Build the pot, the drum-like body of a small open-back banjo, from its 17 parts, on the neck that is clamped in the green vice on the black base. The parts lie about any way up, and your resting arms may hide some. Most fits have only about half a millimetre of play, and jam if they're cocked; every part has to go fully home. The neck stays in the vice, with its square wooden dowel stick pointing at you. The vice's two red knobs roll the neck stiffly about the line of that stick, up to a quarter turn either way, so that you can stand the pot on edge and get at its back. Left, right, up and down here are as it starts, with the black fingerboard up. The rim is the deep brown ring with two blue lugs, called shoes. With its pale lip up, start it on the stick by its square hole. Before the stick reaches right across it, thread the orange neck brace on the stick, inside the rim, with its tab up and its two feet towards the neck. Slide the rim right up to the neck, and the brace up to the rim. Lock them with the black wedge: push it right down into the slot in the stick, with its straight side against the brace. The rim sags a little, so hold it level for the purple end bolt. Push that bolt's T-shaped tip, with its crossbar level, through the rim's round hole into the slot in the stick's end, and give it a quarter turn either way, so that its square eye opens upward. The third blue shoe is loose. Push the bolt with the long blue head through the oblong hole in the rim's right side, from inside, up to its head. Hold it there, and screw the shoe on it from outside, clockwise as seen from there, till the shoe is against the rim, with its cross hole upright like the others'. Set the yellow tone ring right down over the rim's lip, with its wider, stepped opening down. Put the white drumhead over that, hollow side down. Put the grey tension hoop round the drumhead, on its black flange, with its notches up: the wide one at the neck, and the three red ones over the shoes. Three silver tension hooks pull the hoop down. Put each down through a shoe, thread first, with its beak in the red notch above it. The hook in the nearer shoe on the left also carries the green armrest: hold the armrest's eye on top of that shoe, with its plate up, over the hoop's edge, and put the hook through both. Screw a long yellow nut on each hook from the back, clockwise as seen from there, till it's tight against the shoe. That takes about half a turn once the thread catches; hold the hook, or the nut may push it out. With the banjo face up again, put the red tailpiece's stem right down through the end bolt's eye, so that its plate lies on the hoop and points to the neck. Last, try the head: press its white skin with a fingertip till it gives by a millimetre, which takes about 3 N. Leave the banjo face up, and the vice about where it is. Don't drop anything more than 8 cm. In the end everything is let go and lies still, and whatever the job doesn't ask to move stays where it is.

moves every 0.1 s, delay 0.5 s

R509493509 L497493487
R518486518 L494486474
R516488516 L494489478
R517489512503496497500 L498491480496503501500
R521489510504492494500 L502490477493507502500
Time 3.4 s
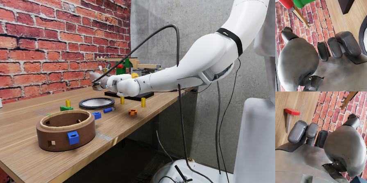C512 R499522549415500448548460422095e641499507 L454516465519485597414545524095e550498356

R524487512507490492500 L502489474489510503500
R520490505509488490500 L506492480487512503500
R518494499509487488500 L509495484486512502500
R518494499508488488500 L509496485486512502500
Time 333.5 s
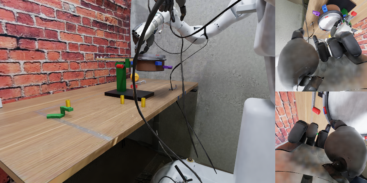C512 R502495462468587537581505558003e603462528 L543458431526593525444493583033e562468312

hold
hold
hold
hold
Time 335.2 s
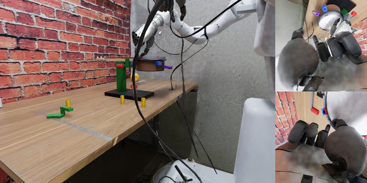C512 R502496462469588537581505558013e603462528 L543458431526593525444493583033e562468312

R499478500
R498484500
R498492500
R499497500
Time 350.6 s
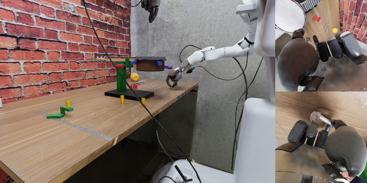C512 R562550534501600500553499415005e680479515 L516448479465594504512500599033e506426369

R481476487513487504498
R481476488514487504498e498497503
R481477487514487505498e499499501
R482479488514487505498
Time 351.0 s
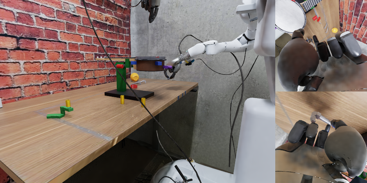C512 R556534532494599514564514425005e680473520 L516448479465594504512500599033e506426369

R483480488514487504498
R483479489514488504498
R483479489514488505498e499502499
R483479489515488505498e500504498
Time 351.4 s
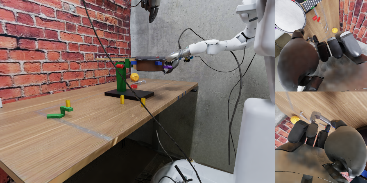C512 R548524528484594531575532442005e679470523 L516448479465594504512500599033e506426369

R484480491515489504498
R484480491514489504498
R484479490515488505498
R485479490516489505498e499502500
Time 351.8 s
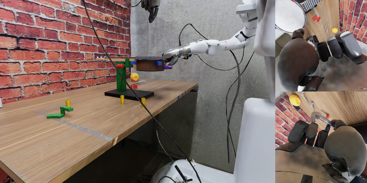C512 R542516523472585545581546464005e677468524 L516448479465594504512500599033e506426369

R486481490515489504498e499505498
R485480491514489504498
R486480492515489505498
R486479491516489505498
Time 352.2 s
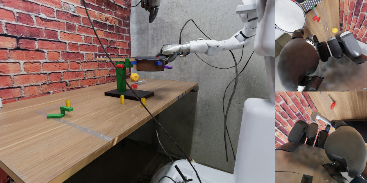C512 R535508519459572556582556488005e677468525 L516448479465594504512500599033e506426369

R487482489516489504498e496503501
R486481489516489504498e496505500
R487480490515490505498
R487480490515490505498
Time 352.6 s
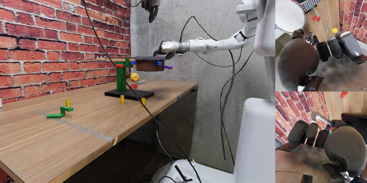C512 R529501514445557561578561514005e676468525 L516448479465594504512500599033e506426369

R488481488516489504498
R488483488516489503498
R488482487516489504498e492504502
R489483486515488504498e492507501
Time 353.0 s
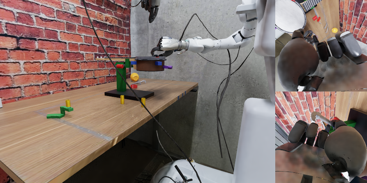C512 R524494509432539562571559540005e674468526 L516448479465594504512500599033e506426369

R489483485514488503498
R489482486515489503498
R490482483515488504498
R491484481515487503498
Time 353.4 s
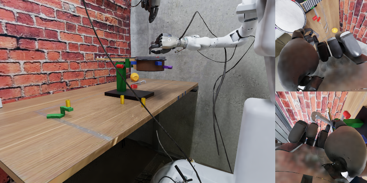C512 R520488504421522558560551562005e670466529 L516448479465594504512500599033e506426369

R491485481515487503498e485503504
R491483481515487503498e483505504
R492484482513489502498
R493484485511491502498
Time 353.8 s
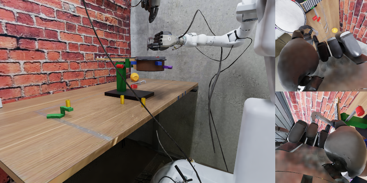C512 R516483497412508547546538580005e667467530 L516448479465594504512500599033e506426369

R495487486509492502498
R497491491505495502498
R497492492504496502498
R498494491505495501498
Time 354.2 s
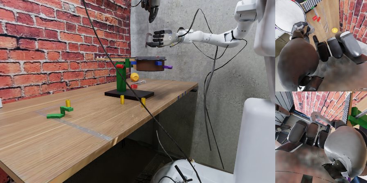C512 R513479489405498530529521593005e661468532 L516448479465594504512500599033e506426369

R498493492505495501498
R498493493505496501498
R497494493504497501498
R498494492504496501498
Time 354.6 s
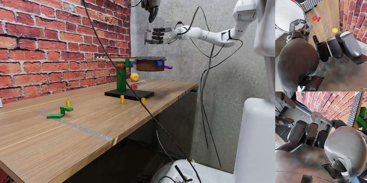C512 R512475485403493521521511597005e656467534 L516448479465594504512500599033e506426369

R499494492503496501498
R499496496
R499498498
hold
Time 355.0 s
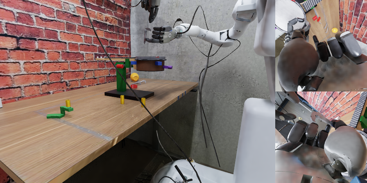C512 R511473482402492515515504599005e653467535 L516448479465594504512500599033e506426369

hold
hold
L496508499502504501500
L493517498504508501500
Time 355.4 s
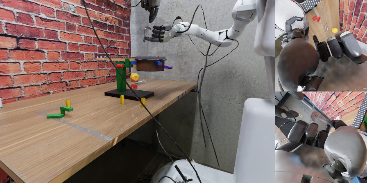C512 R511472481401491512512502599005e652467535 L516448479465594504512500599033e506426369

L491521497504507501500
L493518498503505500500
L495513499502504500500
L497507499
L497506500
L497506501
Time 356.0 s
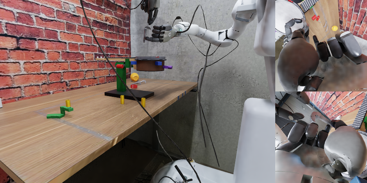C512 R511472480401490511511502599005e652467535 L515452479464593510519497598033e506428367

L497507501
L498507501
L498507501
L498507501
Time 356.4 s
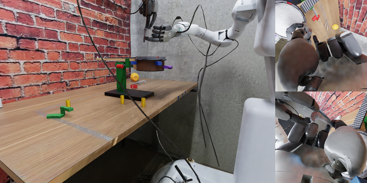C512 R511472480401490511511502599005e652467535 L513457478464592513523495597033e507432366

L499504501
hold
hold
hold
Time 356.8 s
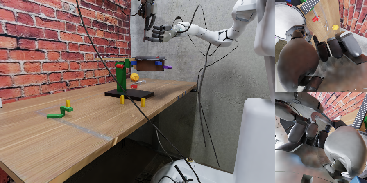C512 R511472480401490511511502599005e652467535 L511460479464592513523495597033e507433365

L500499500500501500466
L501500500500501500466
L500499500500500500492
L500499500500500500492
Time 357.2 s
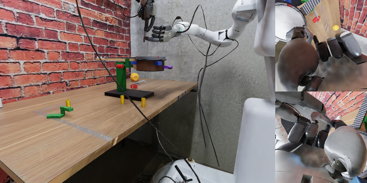C512 R511472480401490511511502599005e652467535 L511461479464592513523495597033e507434365

L500499500500500500492
hold
hold
hold
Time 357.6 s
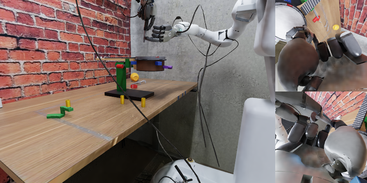C512 R511472480401490511511502599005e651467535 L511461479464592513523495597011e507434366

hold
R500500501501500500530
R500500501501500500530
R500500500500500500520
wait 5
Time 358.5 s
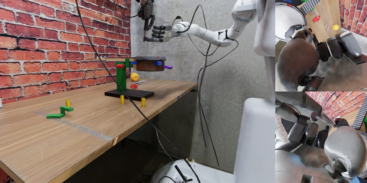C512 R511472480401490511511501599028e652466535 L511461479464592513523495597011e507434366

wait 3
R510501499
R518502498
R520503498
R512503499
R509502500
R509501499e510502496
R510501499e511504495
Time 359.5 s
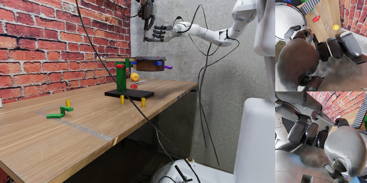C512 R513472480401490511511502599029e653465535 L511461479464592513523495597011e507434366

R509502498
R508501499
R508501499
R508501499e509505495
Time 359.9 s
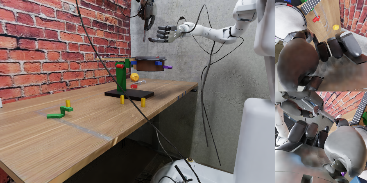C512 R518473480401490511511502599029e659462535 L511461479464592513523495597011e507434366

R506501499e506511493
R503500499
hold
hold
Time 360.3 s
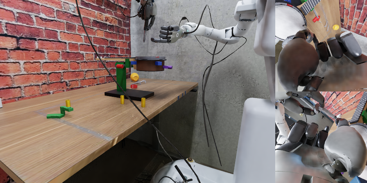C512 R521473479401490511511502599029e663462534 L511461479464592513523495597011e507434366

hold
R499502504494502496500
R498504509487505491500
R496504514485507490500
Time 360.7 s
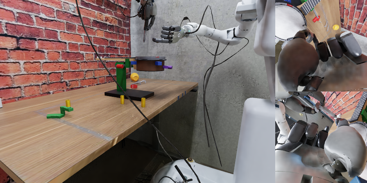C512 R523473479401490511511502599029e665464532 L511461479464592513523495597011e507434366

R496503515486507491500e497512496
R496503515486507491500e497512496
R496503515485507491500
R496503515485507491500
R495503514485507491500
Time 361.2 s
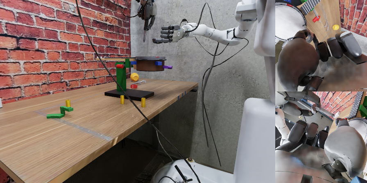C512 R523475480401501515515513598029e664465532 L511461479464592513523495597011e507434366

R495503514485507491500
R495503514485507491500
R495502513485508491500
R495502513485508491500
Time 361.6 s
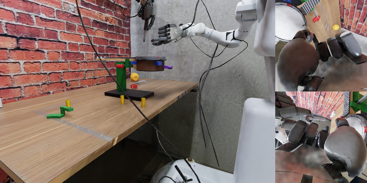C512 R522477486405521523528532590029e663469531 L511461479464592513523495597011e507434366

R495502511485507492500
R494502512485507492500
R493502510484507492500
R493502509484507492500
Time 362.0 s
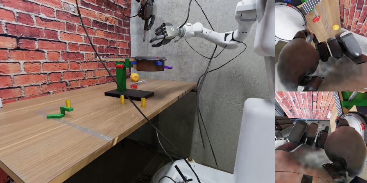C512 R520478490411539525542546578029e661471530 L511461479464592513523495597011e507434366

R493502507484507491500
R493501507485507491500
R492500506485506492500
R492500506484506492500
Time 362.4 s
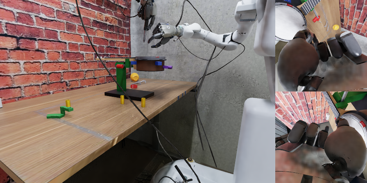C512 R519479493418553523554555564029e659473530 L511461479464592513523495597011e507434366

R491500506484506491500
R491500505484506491500
R491499504484506491500
R491499503484505491500
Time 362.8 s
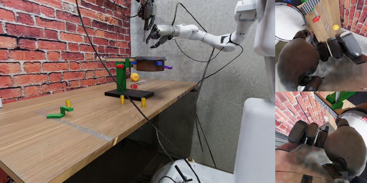C512 R517480495428567516566560545029e656475529 L511461479464592513523495597011e507434366

R490499503484504491500
R490499503485504490500
R490498503485504489500
R490497502485504490500
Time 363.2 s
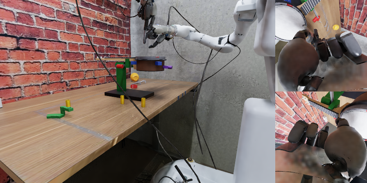C512 R513480497439579503578559522029e652477529 L511461479464592513523495597011e507434366

R490497502484504490500
R491497501484503489500
R490497501485502489500
R490496501485502489500
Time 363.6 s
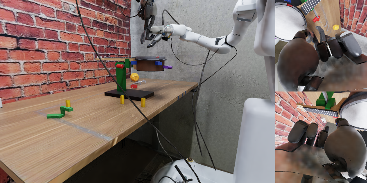C512 R511479497450586489586551507029e647478529 L511461479464592513523495597011e507434366

R490496501485502489500
R491496501485502489500
R491496500485501488500
R491497500485501488500
